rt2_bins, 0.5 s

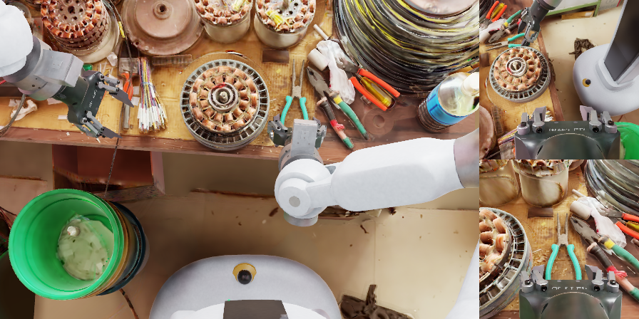R 448 -107 426, 62 -7 -78, -10 -99 0, 70. L 400 215 606, -15 -44 -89, -95 32 0, 59. Camera 142 16 1583, 19 0 -98, -2 -100 0

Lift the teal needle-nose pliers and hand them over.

0 128 128 128 128 128 128 181 128 128 128 128 128 128 106
